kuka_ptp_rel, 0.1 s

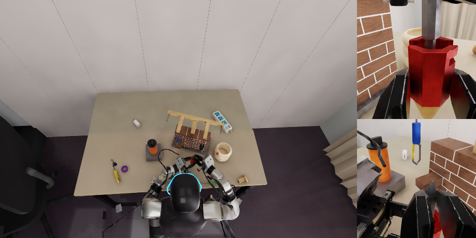R joints -12 -40 -11 -44 54 49 17, 287 -71 193, 68 71 -16, 72 -70 -4, 12. L joints -24 11 -26 -12 -18 18 -31, 290 -67 125, 44 -90 0, -90 -44 0, 34. Camera -128 33 1189, 56 0 -83, 4 -100 3

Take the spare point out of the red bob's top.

R: PTP_REL {A1 -2.75, A2 -3.97, A3 -3.15, A4 1.61, A5 5.91, A6 4.62, A7 -0.64}
R: GRIP(0.0)
L: PTP_REL {A1 -0.08, A2 0.00, A3 0.12, A4 -0.15, A5 0.03, A6 0.18, A7 0.20}
L: GRIP(0.0)
